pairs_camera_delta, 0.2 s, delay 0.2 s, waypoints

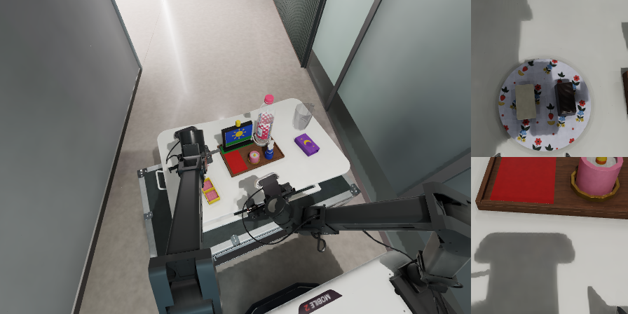R 87 118 714, -37 -33 87, 90 -38 24, 87. L -139 0 720, -20 -11 97, 92 -37 14, 30. Camera 709, 0 -56 -83

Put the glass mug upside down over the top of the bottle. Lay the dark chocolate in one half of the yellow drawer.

R: position x=+20 y=-18 z=+6 rotation rx=-0.9 ry=-0.5 rz=-1.0 grip=+1 | L: position x=+5 y=-2 z=+23 rotation rx=-1.2 ry=-3.5 rz=-1.5 grip=-1
